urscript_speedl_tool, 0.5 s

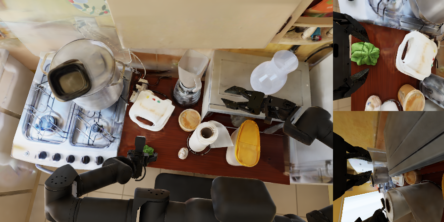R 254 872 344, -78 46 43, -48 0 -88, 37. L -124 1203 136, 5 92 39, 99 0 -12, 95. Camera 1244, 0 96 30, 100 0 0

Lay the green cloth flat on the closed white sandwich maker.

speedl(in_tool([0.000, 0.000, 0.000, 0.00, 0.00, 0.00]), a=5) # right
rq_move(158) # right
speedl(in_tool([-0.050, -0.010, 0.067, -0.04, -0.01, 0.07]), a=5) # left
rq_move(4) # left
